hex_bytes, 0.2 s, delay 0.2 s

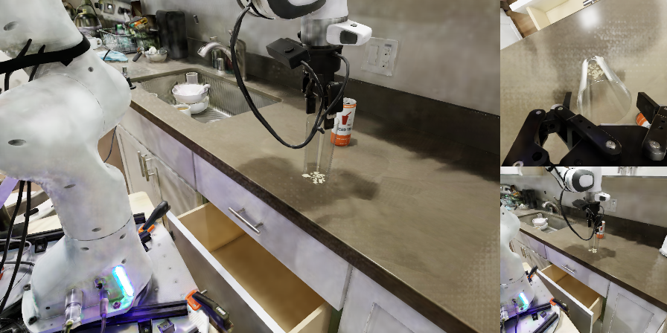R 155 282 675, 6 100 1, -27 0 96, 87. Camera 438, 0 51 86, 100 0 0

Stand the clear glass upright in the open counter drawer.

7FC8017FB800800800052
